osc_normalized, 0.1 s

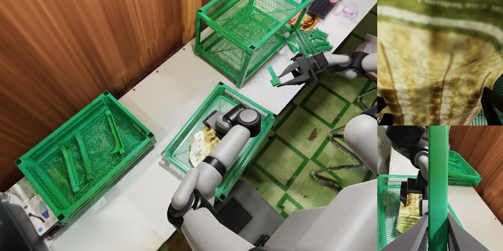R 327 -296 254, 32 93 -19, 91 -24 32, 20. L 365 -104 57, 0 0 -100, -100 3 0, 89. Camera 216 195 861, 29 -27 -92, -68 -73 0

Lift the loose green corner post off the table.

[0.000, 0.000, 0.000, 0.000, 0.000, 0.000, 1.00, 0.003, -0.003, -0.007, 0.000, 0.056, -0.003, -1.00]
